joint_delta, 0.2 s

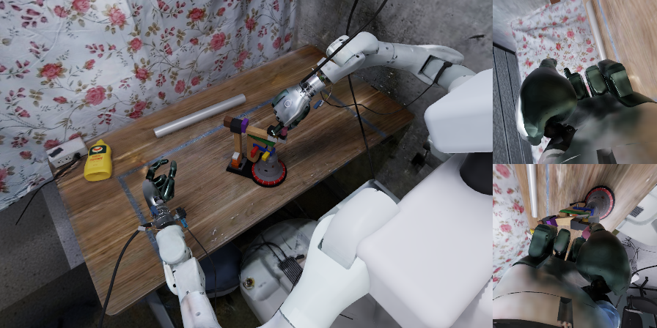R joints 0 -58 -53 -130 -19 25 54, 402 -8 278, 1 0 -100, -27 -96 0, 17, tips 44 -142 241, 43 -170 241, 37 -138 147, 59 -137 142, 72 -143 123. L joints 84 67 5 -98 -68 -26 -3, 531 346 250, 45 -87 18, 84 35 -41, 23, tips -32 154 230, -30 187 228, -9 153 138, 12 156 132, 27 165 118. Camera -57 482 1002, 47 -35 -81, -59 -80 0

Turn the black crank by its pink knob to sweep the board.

R501511495496497490506483 L500500500500500500500502t500500500i500499500r500500500
